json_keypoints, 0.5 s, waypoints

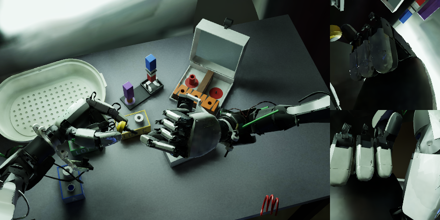R 354 63 213, 0 88 -47, 32 -45 -83, 23, tips 42 97 68, 45 49 72, 24 75 5, 38 73 -10, 51 70 -25. L 417 112 177, -42 -77 48, 83 -54 -14, 26, tips 35 -94 74, 37 -42 77, 22 -73 12, 37 -72 -1, 51 -71 -14. Camera -18 164 1008, 46 -17 -87, -35 -94 0
{"right": {"points": [353.9, -42.6, 269.9, 347.0, 72.8, 231.0, 360.8, 53.5, 195.2], "thumb": [42.0, 97.3, 67.5], "index": [45.0, 49.0, 72.3], "middle": [24.1, 75.0, 4.9], "ring": [38.1, 72.7, -9.8], "little": [50.8, 69.5, -25.4]}, "left": {"points": [467.9, 203.9, 119.1, 436.5, 99.3, 173.8, 398.1, 124.5, 180.4], "thumb": [35.0, -94.3, 74.2], "index": [37.0, -42.4, 77.1], "middle": [22.0, -72.8, 12.2], "ring": [37.0, -72.0, -0.6], "little": [51.4, -70.6, -13.8]}}

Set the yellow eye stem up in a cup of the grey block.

{"right": {"points": [354.0, -42.5, 270.5, 346.5, 74.1, 234.0, 362.1, 52.4, 193.5]}, "left": {"points": [419.1, 191.1, 105.3, 404.7, 107.7, 191.6, 380.7, 123.2, 197.6], "thumb": [35.0, -94.5, 74.3]}}
